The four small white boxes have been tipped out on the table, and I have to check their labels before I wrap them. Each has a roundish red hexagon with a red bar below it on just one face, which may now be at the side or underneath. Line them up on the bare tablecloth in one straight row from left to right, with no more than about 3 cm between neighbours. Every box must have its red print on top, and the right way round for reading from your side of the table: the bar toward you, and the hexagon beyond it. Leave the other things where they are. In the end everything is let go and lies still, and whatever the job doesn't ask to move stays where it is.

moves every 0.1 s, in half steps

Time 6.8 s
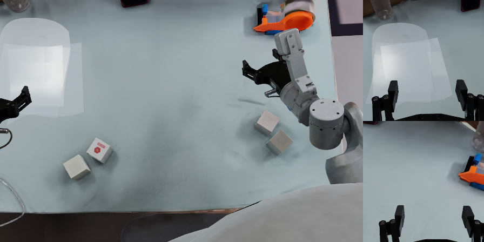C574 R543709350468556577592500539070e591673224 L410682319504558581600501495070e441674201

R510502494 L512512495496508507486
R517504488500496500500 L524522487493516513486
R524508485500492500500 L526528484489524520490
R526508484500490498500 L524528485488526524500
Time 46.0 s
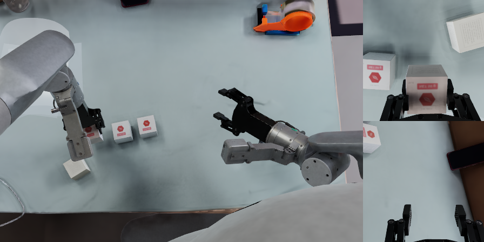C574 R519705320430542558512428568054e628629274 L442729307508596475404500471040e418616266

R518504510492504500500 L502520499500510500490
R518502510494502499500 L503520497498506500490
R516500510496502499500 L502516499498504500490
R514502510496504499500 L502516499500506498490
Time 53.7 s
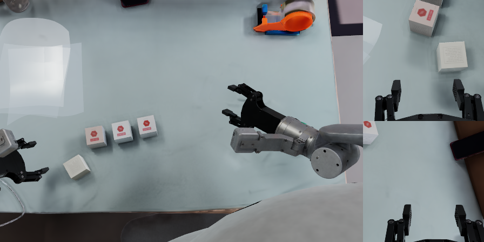C574 R524706323432546557515433572054e630626272 L416723291558573536551501414063e390616216

L532518479
L525516483
L526516488500496498500
L529518482
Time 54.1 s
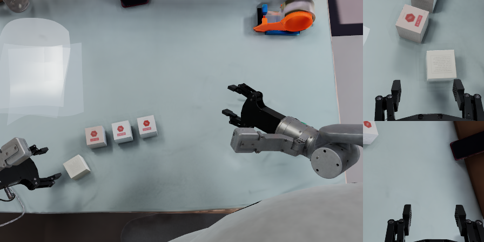C574 R524706323432546557515433572054e630626272 L422726289559572537553500415063e390616215

L522514485500498498500
L517512488
L515510489500498498500
L512508491
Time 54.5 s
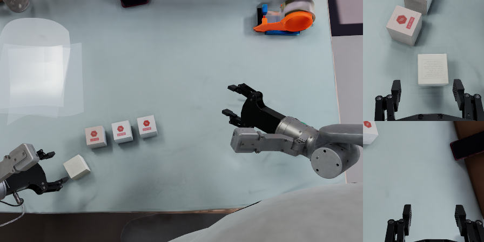C574 R524706323432546557515433572054e630626272 L425728287559571539555500416063e390617215

L512508493
L512508493
L512506493500500498500
L510506494
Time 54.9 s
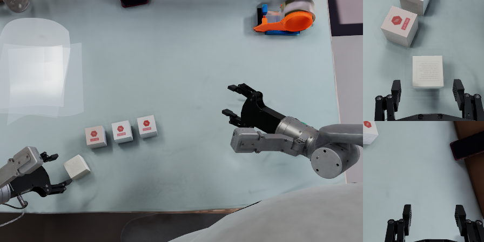C574 R524706323432546557515433572054e630626272 L427729286559570539555500417063e390617215

L507504496
L504502499
hold
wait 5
L507518504
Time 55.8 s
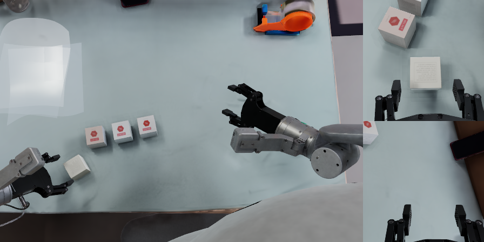C574 R524706323432546557515433572054e630626272 L428730286559570540555500417063e391618215

L512532509
L517536508
L509520504
L508516502
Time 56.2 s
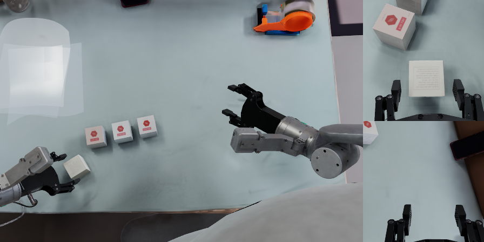C574 R524706323432546557515433572054e630626272 L430736287559570539555500417063e392622219

L505518503
L507518504
L507514504
L505512503
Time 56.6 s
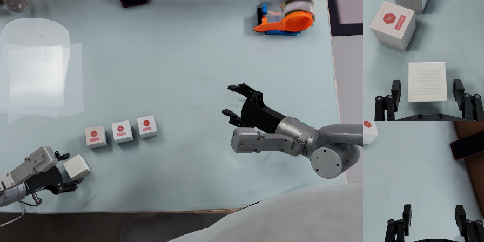C574 R524706323432546557515433572054e630626272 L431739288559570539555500417063e393624222

L505512503
L505512503
L505510503
L504506501
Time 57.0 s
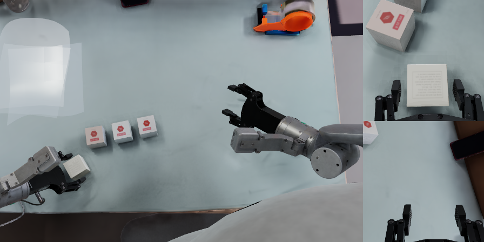C574 R524706323432546557515433572054e630626272 L432741288559570539555500417063e394625223

hold
hold
hold
R500500500498500500507 L500500502500500500460
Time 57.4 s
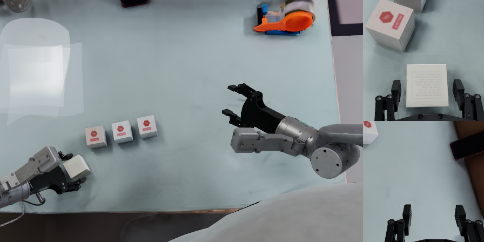C574 R524706323432546557515433573055e630626272 L432741288559570539555500417057e394625223

R500500500498500500507 L500500502500500500460
R500498502500502500505 L500500500500500500460
L500500500500502500460
L500500500500502500460
